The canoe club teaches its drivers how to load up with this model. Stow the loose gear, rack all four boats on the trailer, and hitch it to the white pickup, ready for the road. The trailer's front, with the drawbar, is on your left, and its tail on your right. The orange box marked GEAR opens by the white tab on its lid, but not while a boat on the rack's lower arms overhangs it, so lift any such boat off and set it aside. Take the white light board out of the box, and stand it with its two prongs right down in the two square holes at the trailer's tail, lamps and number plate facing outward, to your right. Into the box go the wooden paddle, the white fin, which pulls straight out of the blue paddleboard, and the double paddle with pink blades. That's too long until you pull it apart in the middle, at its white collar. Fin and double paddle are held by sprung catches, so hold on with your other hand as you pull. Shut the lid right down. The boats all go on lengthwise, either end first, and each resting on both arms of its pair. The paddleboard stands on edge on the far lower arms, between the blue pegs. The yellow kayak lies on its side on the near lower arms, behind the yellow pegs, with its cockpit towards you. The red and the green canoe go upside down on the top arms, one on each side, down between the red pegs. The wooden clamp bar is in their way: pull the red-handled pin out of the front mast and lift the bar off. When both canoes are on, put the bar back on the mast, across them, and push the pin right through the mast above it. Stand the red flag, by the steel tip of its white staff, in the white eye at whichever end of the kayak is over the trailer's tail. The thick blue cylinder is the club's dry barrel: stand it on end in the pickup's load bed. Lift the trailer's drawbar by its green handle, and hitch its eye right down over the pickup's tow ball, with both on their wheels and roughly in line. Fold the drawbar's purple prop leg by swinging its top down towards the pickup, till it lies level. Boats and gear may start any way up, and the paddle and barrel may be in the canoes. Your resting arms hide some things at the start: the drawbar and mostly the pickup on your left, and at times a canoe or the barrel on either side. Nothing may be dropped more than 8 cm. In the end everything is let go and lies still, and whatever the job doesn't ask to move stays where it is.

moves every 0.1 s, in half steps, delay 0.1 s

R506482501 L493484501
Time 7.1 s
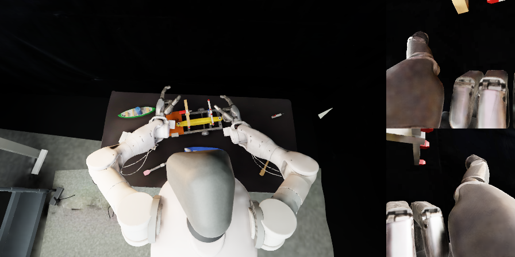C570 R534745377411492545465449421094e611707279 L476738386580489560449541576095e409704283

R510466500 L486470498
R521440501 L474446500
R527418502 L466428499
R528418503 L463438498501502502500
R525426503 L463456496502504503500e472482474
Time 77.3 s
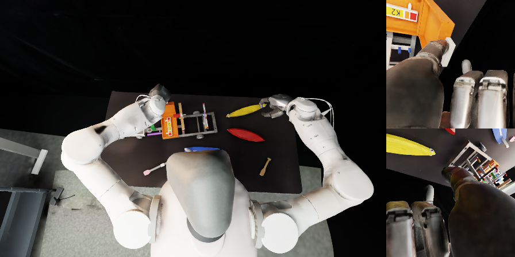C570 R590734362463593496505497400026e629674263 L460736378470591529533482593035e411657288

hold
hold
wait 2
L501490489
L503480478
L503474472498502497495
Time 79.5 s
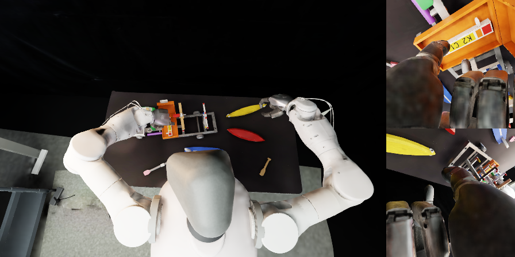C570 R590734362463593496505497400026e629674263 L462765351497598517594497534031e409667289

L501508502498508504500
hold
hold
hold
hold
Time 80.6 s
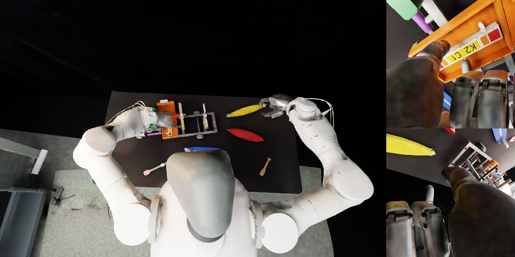C570 R590734362463593496505497400026e629674263 L464774351495599516596501529031e414671294

L504514499
L502504499
L500502500500500500478
L499500498500500500478
L499500498498500501491
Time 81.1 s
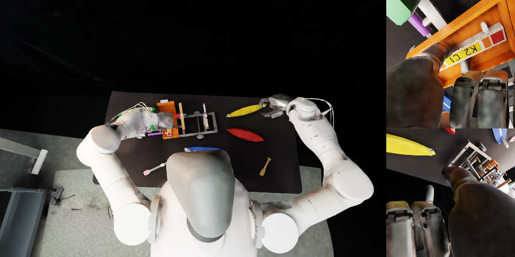C570 R590734362463593496505497400026e629674263 L465776352495599516596500528020e417672296

L500502500498500501491
L500500500500500500491
hold
hold
L500490500
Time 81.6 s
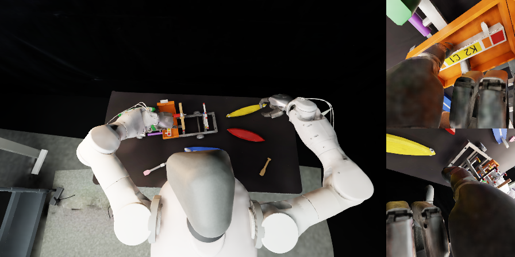C570 R590734362463593496505497400027e629674263 L465776352495599516596500529020e417671296

L500480500
L501470502
L501466502
L500470503
L500476500
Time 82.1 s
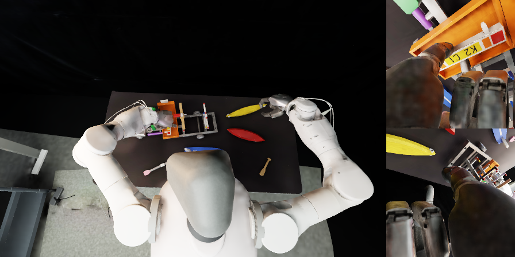C570 R590734362463593496505497400027e629674263 L465770351495599515596501528020e415668295

L500486500e507482502
L501496502e509488505
L502498503
hold
hold
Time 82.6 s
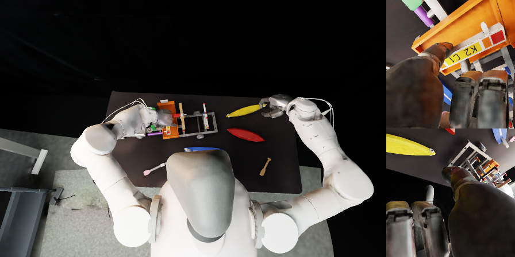C570 R590734362463593496505497400027e629674263 L464768351494599515596501528020e415665294

hold
R488504494492504506500 L506496482499496493490
R477508487485506510500 L510494467500492487490
R460518475472510519500 L518490448501486482490
R444526468461516528500 L530488431501482476490
R436532461454518531500 L545488421505480481490
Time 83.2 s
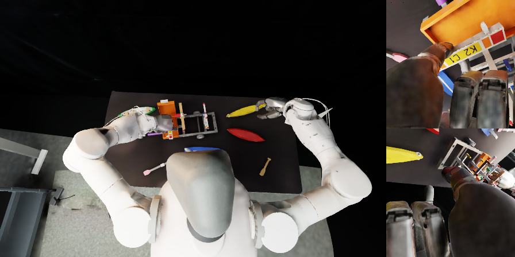C570 R583736358452586484500481402027e629675265 L469766342505599515593490536020e410665290

R432532459450518534500 L560490415506480485490
R436532461448516534500 L575492421507486492490
R439532464448516534500 L587494426506490498490
R440536466448516534500 L599496448508498507490
R440538466448516534500 L605500466508504514490
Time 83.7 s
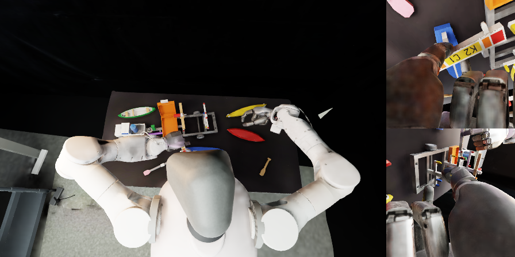C570 R566745347423550460498436423027e625680271 L489764321510597523586480547020e407665287

R442538469446516532500 L613498485510510520490
R445540469445516530500 L618496498513516523490
R451540473450514527500 L621494509517518528490
R456538476454514526500 L621492514519520531490
R469528484468510518500 L610488517521518530490
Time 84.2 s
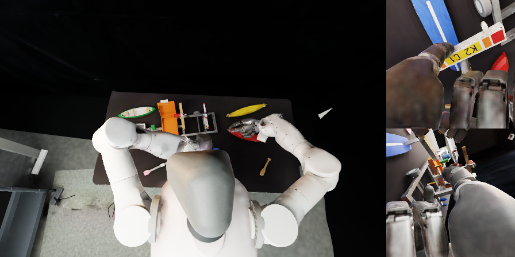C570 R551755340409504460513408462027e620688278 L520763321493593535594494535020e435665303

R481520489479506509500 L599488519523516530490
R491510495489502506500 L570490514517512522490
R498504497 L546492507511508514490e545514503
L521496504506504508490e512518503
hold
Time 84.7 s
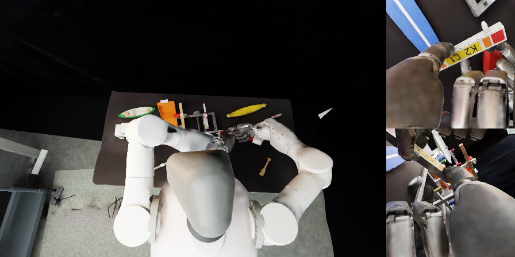C570 R547759338407492463519405474027e617692280 L539761324479584550596509525020e459664307

hold
hold
R489498499
R479496499
R473494498
R469494496
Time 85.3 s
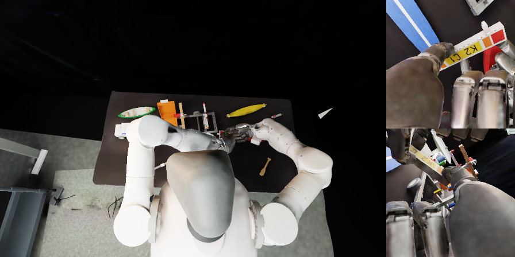C570 R544758337407492463519405474027e617692280 L539761324479584550596510524020e459665308

R472496497
R478496497
R489498499
hold
R500500500502502499472
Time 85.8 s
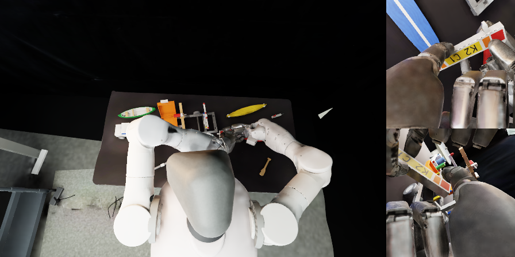C570 R539757336407492463519405474027e616691281 L539761324479584550596510524020e459665308

R500500500502502499472
R501500502500500500493
R500500500500500500493
R500500500500500500493
hold
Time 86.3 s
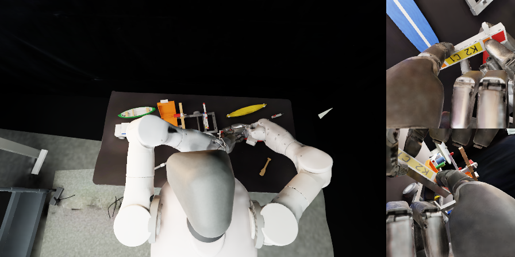C570 R539757337407492464518405474009e616691281 L539760324479584551597509524019e459665308

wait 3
L500500500500500500523
L500500500500500500523
L500500500500500500513
hold
hold
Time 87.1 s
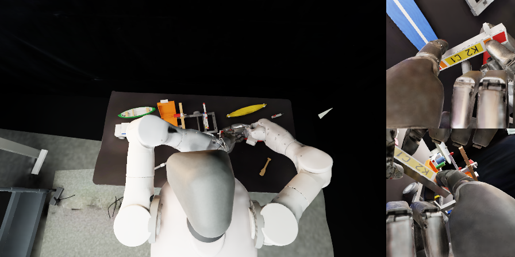C570 R539757337407492464518405474009e616691281 L539761324479584550596510524036e459665307

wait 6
L507486492
L513472484
L514464482
L514458479499498498500e487498500
L492462496495490497500e466504502
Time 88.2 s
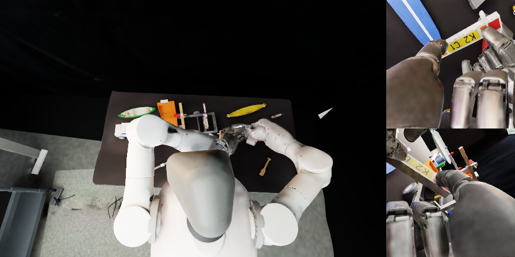C570 R539757337407492464518405474009e616691281 L542754321479584550596509525036e458663307

L469472512489484496500
R498500497508494497493 L441468529484472492500
R493500495513488494493 L418462541479462489500
R487496490525478490493 L406458551476456483500
R485496484536468487493 L402456557477454480500
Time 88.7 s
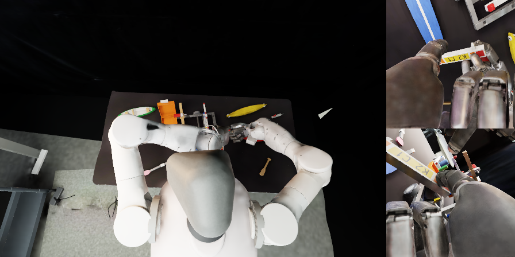C570 R538757335410499456517407467009e616691282 L528745327476592531588507547036e440662304

R483498485542464485493 L402456559479456476500
R483502485544462485493 L400458561482456474500
R487504490547462486493 L399460559483458472500
R490506490549460487493 L398462558483458472500
R492506493549460487493 L394470553485460474500
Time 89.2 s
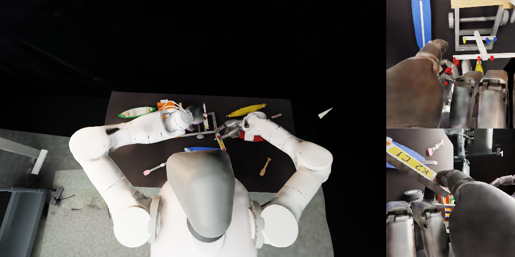C570 R534758331433534434522425438009e614687284 L501733343492600505563501577036e413663292

R495510497549462487493 L390474548487462474500
R497512500549462492493 L385484542490464477500
R498514501549462492493 L383492536491468482500
R501514507549462492493 L381502527490470485500
R501514512549462494493 L380506523490470485500
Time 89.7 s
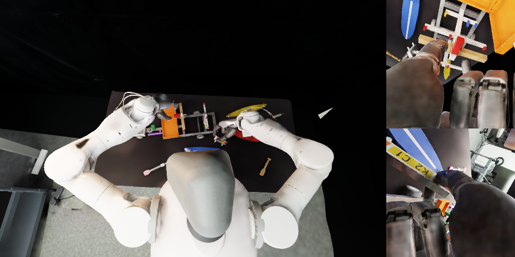C570 R534761331463571440543456421009e612683286 L470728355513599495534501594036e397667276

R502514516549462494493 L381510517492470486500
R504514518549460494493 L381514514494472487500
R503514520549458494493 L380516513496472485500
R504514525546458494493 L380518513497472487500
R503512530545458493493 L391518510500474490500
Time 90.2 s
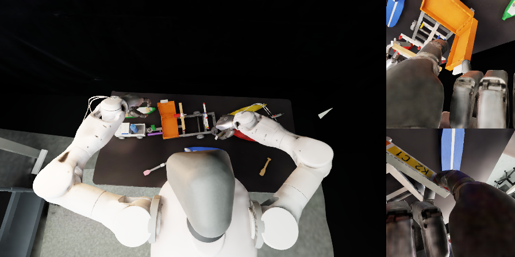C570 R535765336486595471571489431009e611681288 L438731359528596494508504600037e390671263

R503512533545458493493 L402516508500476490500
R502510534543456494493 L431512506499484493500
R500510536542454492493 L456508502502490496500
R497510535538454493493 L478502502
R496510534533456494493 L496502501
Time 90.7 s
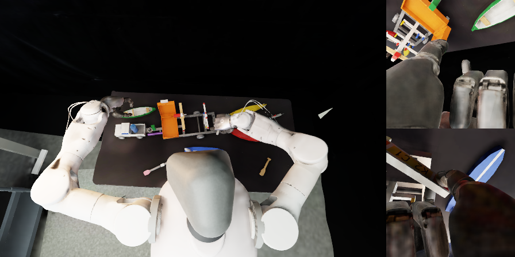C570 R536768345498600509594505466009e606679291 L418735361535594500492503600037e388673258

R492512529526462495493e463484524
R490514526522464495493e455482527
R490510520518472496493
R493508513512480499493
R497504505506490501493
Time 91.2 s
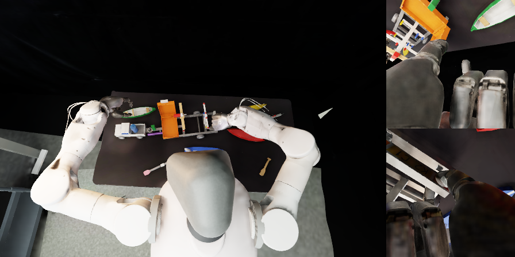C570 R534771352496595530600505499009e598677296 L418735361535594500492503600037e388673258

Re487486506
Re487486506
hold
hold
hold
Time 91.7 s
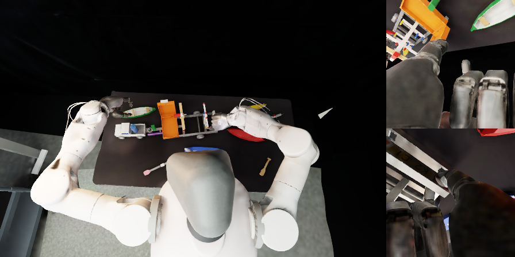C570 R534772353495595531600505501009e596675297 L418735361535594500492503600037e388673258

hold
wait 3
R501504504499498498493
R503506508
R502510503
R500514500e477490510
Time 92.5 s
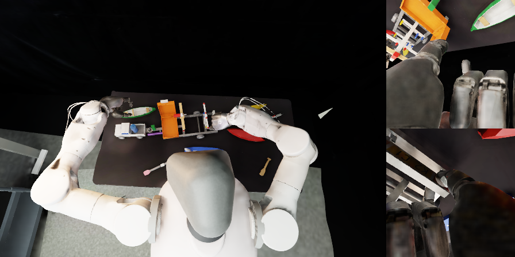C570 R534773353495595531600505502009e595676298 L418735361535594500492503600037e388673258

R500514500e473488511
R501514502
R501514502
R500512500
R500506500500498500526
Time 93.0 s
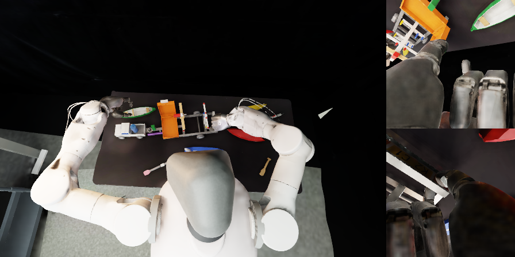C570 R534777354495595531600505502009e591676299 L418735361535594500492503600037e388673258

R500502500500498500526e491494505
R500502500500500500516e492492503
hold
hold
hold
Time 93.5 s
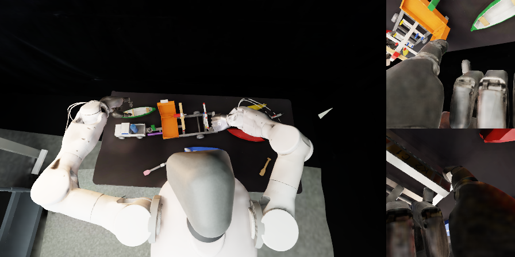C570 R534777353495595530600505503030e590675300 L418735361535594500492503600037e388673258

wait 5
R506484498 L514498499499500498489
R510468497 L532498498500500497489
R518458496500502500492 L563496496502502493500
R521454491498504501492 L588496495503502490500
R534472478497508505500 L603494492503502490500
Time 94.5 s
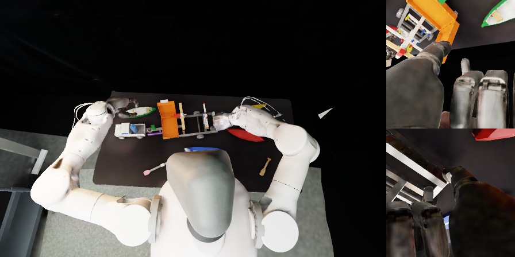C570 R537770352494595530600505502026e594671297 L428734361539592501492503600028e388673259

R547490466493510508500e539478475 L614492489501500489500
R566502445490518510500e557482463 L617492487503500488500
R579508433487524513500 L616490485504500486500
R588514428487528513500 L604488484504500486500
R588514428490530513500 L593488485504500486500
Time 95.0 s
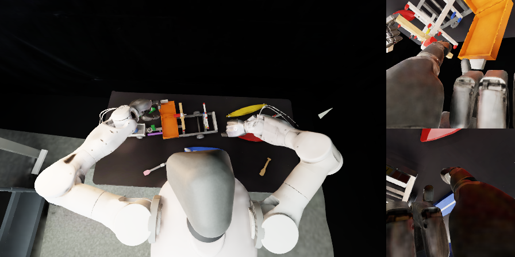C570 R553769339490597523598513485024e609666287 L459732357549587504492500600028e390673263

R589516425491532507500 L565492489503500490500
R587518426491532505500 L541494491501500494500
R590518430490532503500 L519496495
R590518430487532500500 L504498499
R591520431485528497500
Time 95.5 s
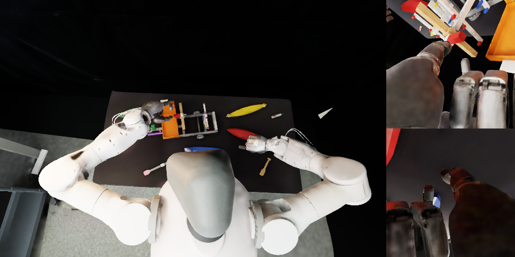C570 R578774319491598516588515455024e627667265 L472730355555583505492499600028e392673267

R592520433483524495500
R584518439481516492500
R575512446480510490500
R553506464485506494500e488464520
R534504476489504496500e482464539
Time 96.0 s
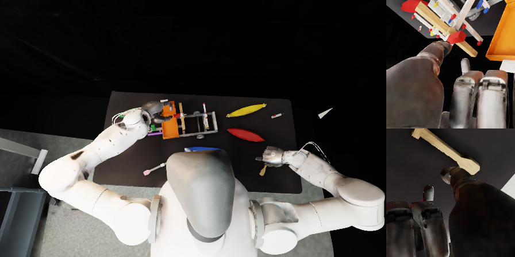C570 R600779302499600500580501440024e633667250 L472730355555583505492499600028e392673267

R517500489495500497500
hold
hold
hold
L507512502
L514522502
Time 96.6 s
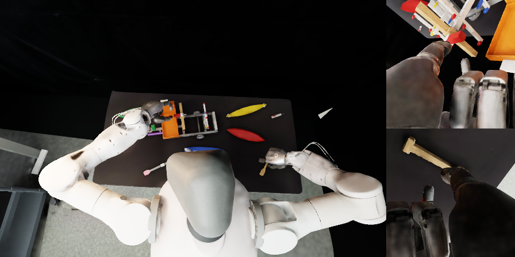C570 R603779300501600497580497439024e631663254 L472730355555583505492499600028e392673268

L518528501
L518530501
L517528502
L516526500
L510514500
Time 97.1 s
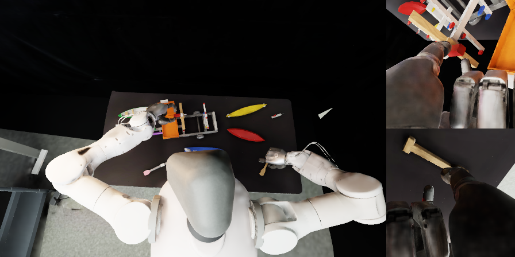C570 R603779300501600497580498440024e631663254 L477737356555583505492499600028e394675272

L503504500
L498500501502498499472
L500500500502500499472
L502500499500500500491
L502500499500500500491
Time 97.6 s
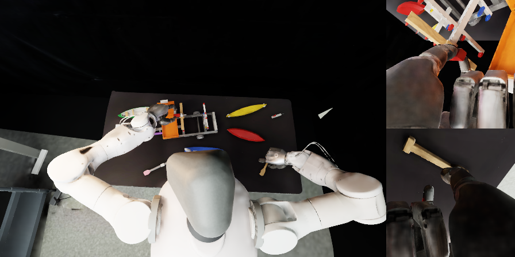C570 R603779300501600497580498440024e631663254 L477738356555583506491499600011e395675273

L500502500500500500491
hold
hold
L490500497
L480500498
L473498498
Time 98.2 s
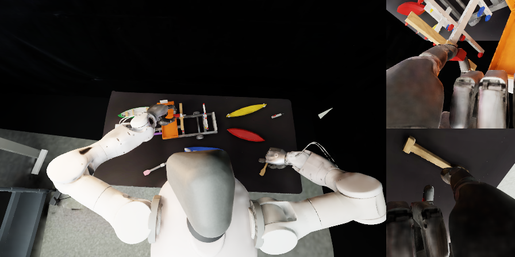C570 R603779300501600497580498440024e631663254 L476738355555583506492499600011e394675272

L472498497
L472498497
L470498498
L473498498
L476498499
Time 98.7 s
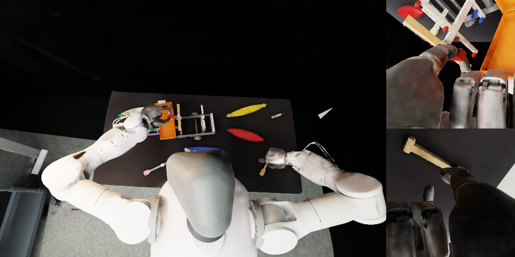C570 R603779300501600497580498440024e631663254 L469738354555583505492499600011e392675267

L487498500
L496498501
hold
hold
L500510490501504504491
L498520478502508509491
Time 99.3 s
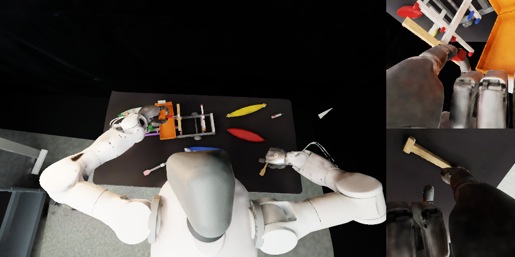C570 R603779300501600497580498440024e631663254 L467738354555584506492499600011e391675265

L501536459503516513491
L503552442504520518491
L514564428504522518491
L521568420505524516491
L534564417505522509491
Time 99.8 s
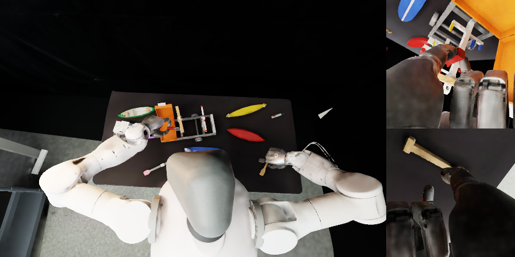C570 R603779300501600497580498440024e631663254 L469751339543590501510495599011e390677263

L545560419502518503491
L554556417500514497491
L557552417498512494491
L558550416497512492491
L560548417497510492491
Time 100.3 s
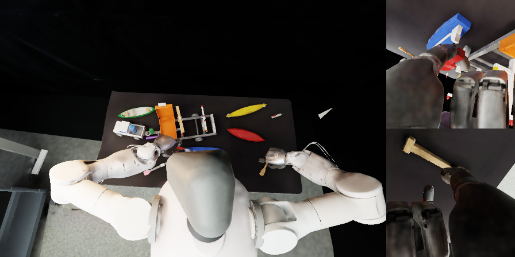C570 R603779300501600497580498440024e631663254 L482767316543590495525493596011e392682267

L558544416492508493491
L557540414491508492491
L545532431492506493491
L535524447492504496491
L521530471
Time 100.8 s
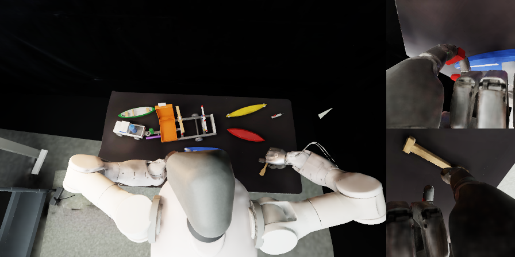C570 R603779300501600497580498440024e631663254 L497777295548587486532498595011e398690275

L509540488e512532503
L502536496e509528498
L500528497
L500514500499500498522
L500502500499500498522
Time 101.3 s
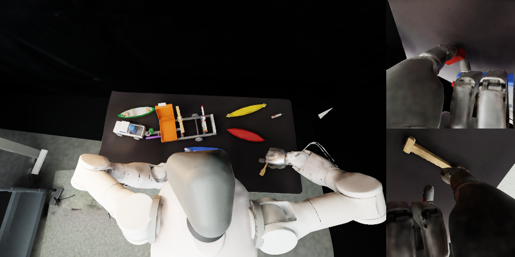C570 R603779300501600497580498440024e631663254 L498785292548586484533499594012e401697277

L500500503500500500514
hold
hold
hold
hold
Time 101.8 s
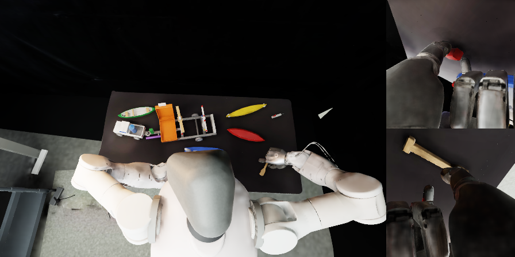C570 R603779300501600497580498440024e631663254 L498786292548586484533499594027e401696277

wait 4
L500482500
L502466499
L494458505501498502540
L487450510501498502540
L468460528503494500532
L451472541506490501518
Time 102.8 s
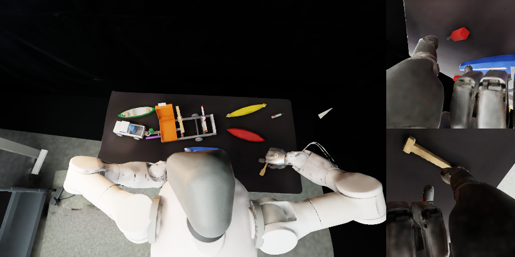C570 R603779300501600497580498440024e631663254 L496776294548586485532499595069e396690272

L432472556508488504508
L418470567509488505500
L410472570509488508500
L409474572509488511500
L408476570510490513500
